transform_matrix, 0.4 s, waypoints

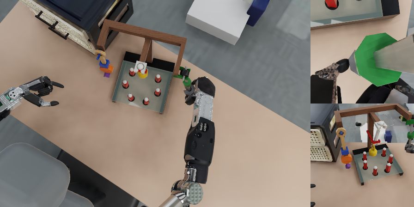R 550 -252 66, 16 28 -95, 99 -3 16, 43, tips 22 13 162, 9 67 151, -2 34 79, -16 33 80, -26 24 71. L 336 177 104, 19 -98 -7, 98 19 1, 52, tips -23 8 164, -11 71 149, 2 34 81, 17 32 80, 27 23 72. Camera 226 -231 1097, 21 8 -97, 39 -92 1
right matrix: -0.020 0.987 0.161 0.550 0.961 -0.025 0.276 -0.252 0.276 0.161 -0.948 0.066; gripper: 0.043; thumb: 0.022 0.013 0.162; index: 0.009 0.067 0.151; middle: -0.002 0.034 0.079; ring: -0.016 0.033 0.080; little: -0.026 0.024 0.071
left matrix: -0.007 0.983 0.186 0.336 0.069 0.186 -0.980 0.177 -0.998 0.005 -0.069 0.104; gripper: 0.052; thumb: -0.023 0.008 0.164; index: -0.011 0.071 0.149; middle: 0.002 0.034 0.081; ring: 0.017 0.032 0.080; little: 0.027 0.023 0.072

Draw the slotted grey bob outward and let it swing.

right matrix: -0.023 0.986 0.163 0.550 0.960 -0.024 0.281 -0.253 0.281 0.163 -0.946 0.066; gripper: 0.067; thumb: 0.022 0.004 0.163; index: 0.010 0.076 0.151
left matrix: -0.007 0.983 0.185 0.336 0.068 0.185 -0.980 0.177 -0.998 0.006 -0.068 0.104; gripper: 0.057; thumb: -0.023 0.009 0.164
